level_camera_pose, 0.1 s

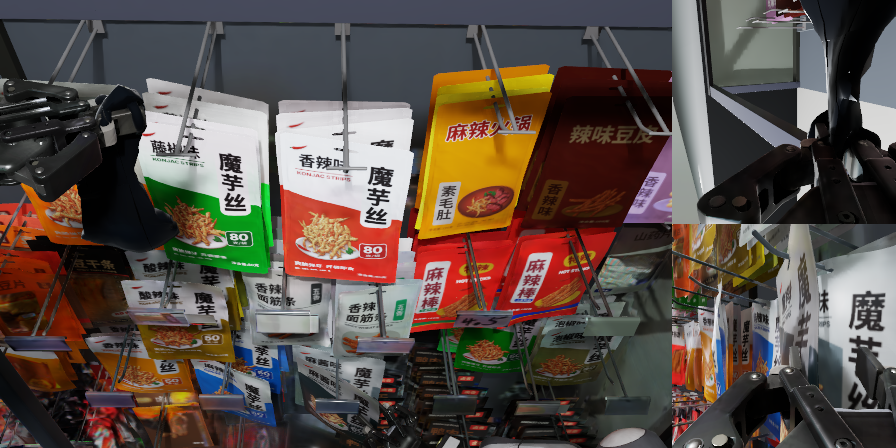R 91 1273 577, -72 -39 58, 62 3 79, 45. L -167 341 410, 88 10 47, -47 -1 88, 10. Camera 1326, 1 76 65, 100 -2 0
R523818394428461558562503579045 L458585352588510547453499588010

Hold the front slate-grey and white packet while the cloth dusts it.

R529817395429465561566500575045 L458585352588510547453499588000
